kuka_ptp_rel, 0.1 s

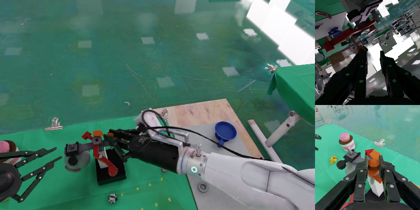R joints 81 -43 -101 82 56 -17 -69, 537 -11 269, 61 72 -33, 70 -69 -21, 19. L joints -74 28 96 -74 -23 39 -96, 489 130 287, 59 -73 -33, 77 40 49, 22. Camera 220 -48 763, 63 -19 -75, -20 -98 7

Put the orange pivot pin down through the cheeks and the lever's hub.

R: PTP_REL {A1 -0.59, A2 -0.61, A3 1.44, A4 -0.12, A5 -0.29, A6 0.08, A7 -1.93}
R: GRIP(5.8)
L: GRIP(22.2)
